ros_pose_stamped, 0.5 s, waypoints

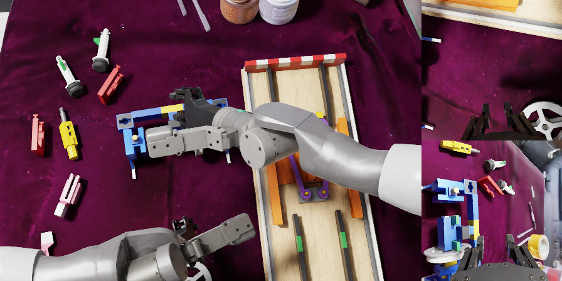R 499 93 176, 45 61 -65, 73 16 66, 33. L 285 48 62, 35 -20 -92, -87 -43 -24, 23. Camera 126 13 1113, 32 2 -95, 6 -100 0
right_pose: {position: {x: 0.4989, y: 0.0933, z: 0.1758}, orientation: {x: 0.494, y: 0.762, z: 0.418, w: 0.026}}
right_gripper: {position: 0.0334}
left_pose: {position: {x: 0.2853, y: 0.0479, z: 0.0620}, orientation: {x: -0.819, y: 0.536, z: -0.205, w: 0.010}}
left_gripper: {position: 0.0233}

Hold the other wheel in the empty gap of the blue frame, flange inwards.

right_pose: {position: {x: 0.4988, y: 0.0932, z: 0.1756}, orientation: {x: 0.494, y: 0.762, z: 0.418, w: 0.025}}
right_gripper: {position: 0.0338}
left_pose: {position: {x: 0.2421, y: 0.0550, z: 0.0589}, orientation: {x: -0.697, y: 0.717, z: -0.011, w: 0.004}}
left_gripper: {position: 0.0235}
